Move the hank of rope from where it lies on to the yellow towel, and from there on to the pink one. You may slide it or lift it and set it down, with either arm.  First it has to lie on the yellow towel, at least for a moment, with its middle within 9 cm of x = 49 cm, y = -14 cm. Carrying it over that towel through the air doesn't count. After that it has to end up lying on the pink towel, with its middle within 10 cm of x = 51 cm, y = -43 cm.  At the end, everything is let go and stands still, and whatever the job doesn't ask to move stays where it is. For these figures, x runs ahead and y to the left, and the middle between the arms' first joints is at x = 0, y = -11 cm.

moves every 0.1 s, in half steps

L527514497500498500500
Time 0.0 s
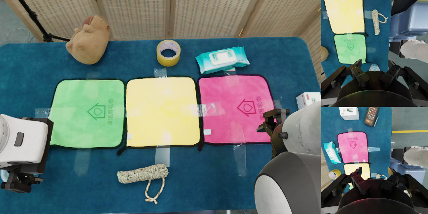C570 R557627267499600503498503400085e556545146 L431632263500600497500497400085e431544147

L553526493500496500500
L560530493
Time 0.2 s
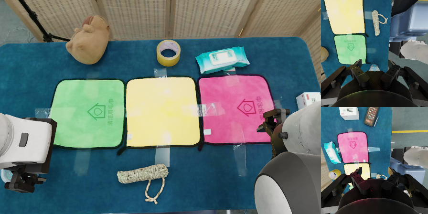C570 R557627267499600503498503400085e556545146 L434632263499600497500497400085e431544147

L576544490502494499500
L582552490502492499500
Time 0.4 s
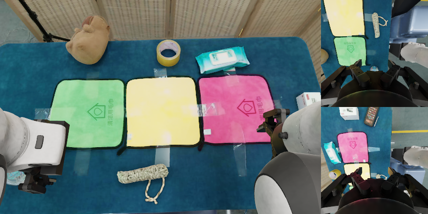C570 R557627267499600503498503400085e556545146 L439635262499600498501498400085e431544147

L588558487502492499500
L571550488499492498500
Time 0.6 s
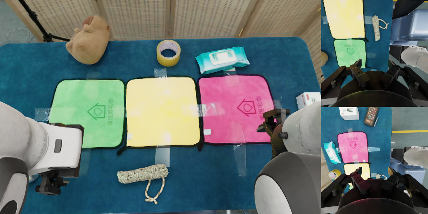C570 R557627267499600503498503400085e556545146 L445638262499600499502499400085e431544147

L571552488499492498500
L574556491499492498500
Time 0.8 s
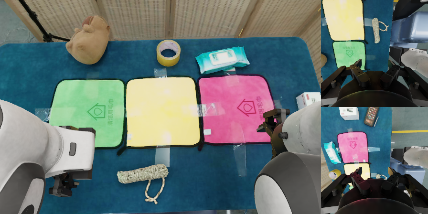C570 R557627267499600503498503400085e556545146 L450640261499600499503499400085e431544148

L582562490499492498500
L570556491497494499500
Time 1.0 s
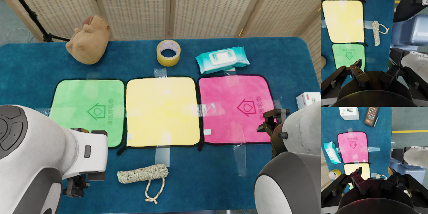C570 R557627267499600503498503400085e556545146 L455644260499600499504499400085e431543149

L569560489497492499494
L570564491497492499494
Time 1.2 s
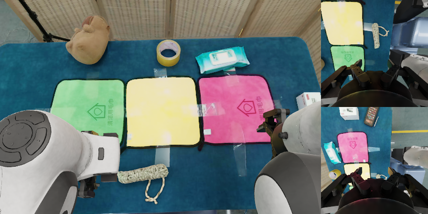C570 R557627267499600503498503400085e556545146 L460647260499600499505499400081e431542152

L576570490499492498500
L565560490497492499500
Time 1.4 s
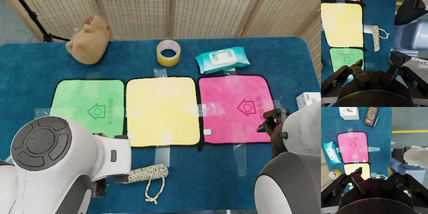C570 R557627267499600503498503400085e556545146 L465651259499600500506500400079e432541155

L563566489497492499500
L563572491497492499500
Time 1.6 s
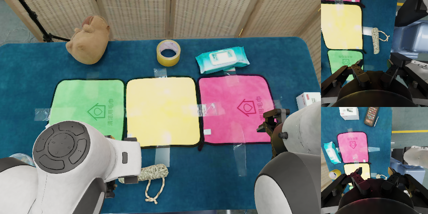C570 R557627267499600503498503400085e556545146 L469655259499600500507500400079e433540158

L569580489499492498500
L558570489497492499500
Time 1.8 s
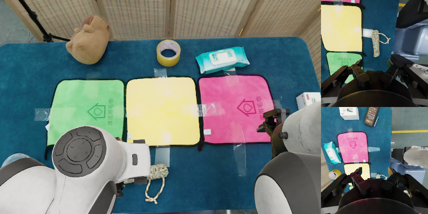C570 R557627267499600503498503400085e556545146 L473659259499600501508501400079e434539162

L553578487497492499500
L550582490497492499500
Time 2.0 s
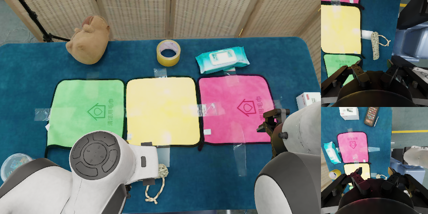C570 R557627267499600503498503400085e556545146 L477664258499600501509501400079e436538167

L547584489497492499500
L543582489497492497500
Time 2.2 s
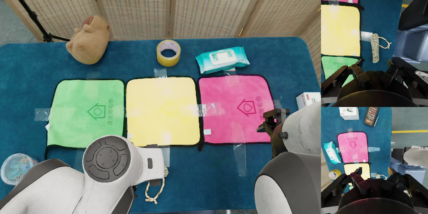C570 R557627267499600503498503400085e556545146 L480669258499600501510501401079e438537172

L530560490497494497500
L520554492497494499500
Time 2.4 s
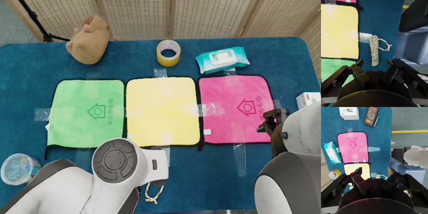C570 R557627267499600503498503400085e556545146 L482673258500600500511500401079e439537177

L513548495497494499500
L511544495
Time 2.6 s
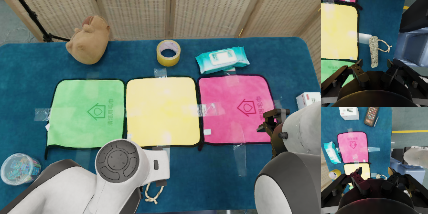C570 R557627267499600503498503400085e556545146 L483675257501600500512500401079e440537180

L507542497
L505540496
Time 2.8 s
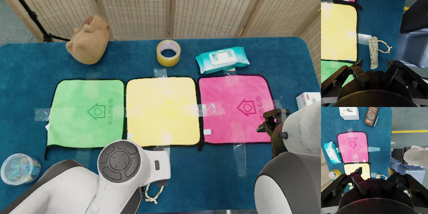C570 R557627267499600503498503400085e556545146 L484677257501600500512500401079e440537182

L503536497499496503500
L501534497
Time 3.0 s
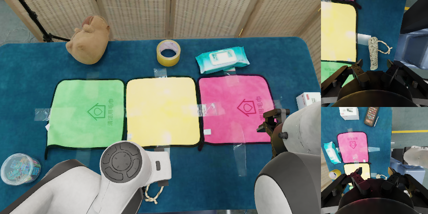C570 R557627267499600503498503400085e556545146 L484679257501600500513500401079e441537184

L500534500
L500532500
